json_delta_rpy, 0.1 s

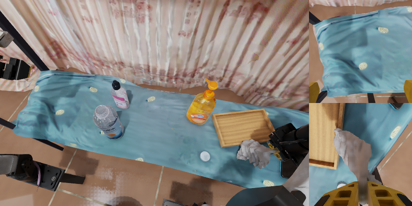R 257 -509 191, 4 -9 -99, -83 -56 1, 8. L 279 361 302, 47 1 -88, 0 -100 -1, 94. Camera 53 -167 702, 47 12 -87, 24 -97 0

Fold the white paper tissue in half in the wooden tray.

{"right": {"position": {"x": 1.7, "y": -5.9, "z": 0.2}, "rotation": {"roll": -0.1, "pitch": 0.0, "yaw": -1.5}, "grip": 0.00}}
